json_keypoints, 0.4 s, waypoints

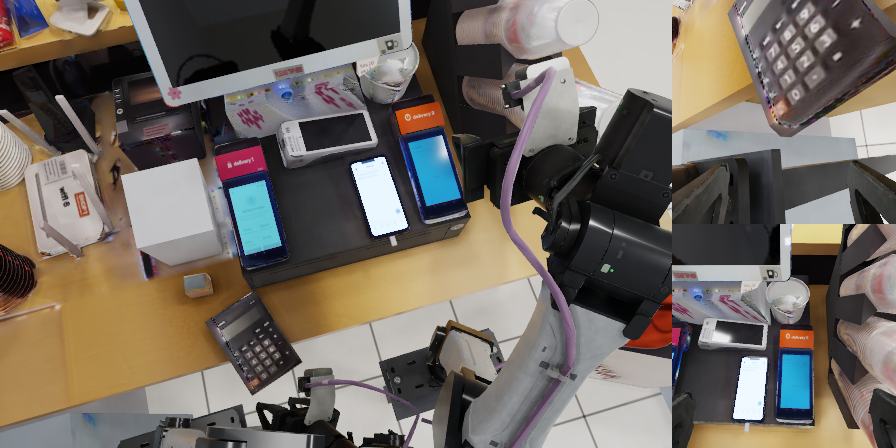R 203 -280 460, 82 2 -56, 2 -100 0, 89. L 15 61 54, 65 50 -57, -7 -71 -70, 61. Camera -26 -26 963, 33 -10 -94, -28 -96 0
{"right": {"points": [104.5, -282.3, 527.4, 202.3, -226.0, 459.4, 204.6, -334.8, 459.8]}, "left": {"points": [-62.9, 0.4, 122.1, 12.3, 32.1, 25.3, 17.6, 89.4, 81.8]}}

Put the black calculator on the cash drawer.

{"right": {"points": [104.3, -282.8, 526.9, 202.0, -225.2, 459.5, 204.8, -334.8, 459.0]}, "left": {"points": [-93.2, 18.2, 58.6, 8.9, 49.5, -9.3, 21.0, 72.0, 66.4]}}
